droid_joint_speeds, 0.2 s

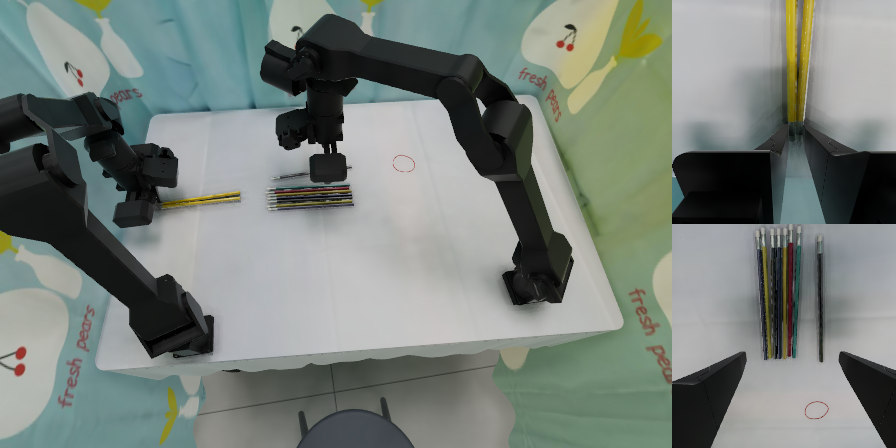R joints 50 131 122 -81 -2 -35, 281 32 105, -1 2 -100, 100 -8 -2, 86. L joints 17 106 65 -51 -1 107, 291 404 16, -5 0 -100, -100 0 5, 10. Camera -125 73 634, 45 -7 -89, -15 -99 0

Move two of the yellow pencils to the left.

[0.00, -0.02, -0.03, 0.03, -0.01, -0.02, 0.01, 0.00, 0.00, 0.00, 0.00, 0.00, 0.00, 1.00]
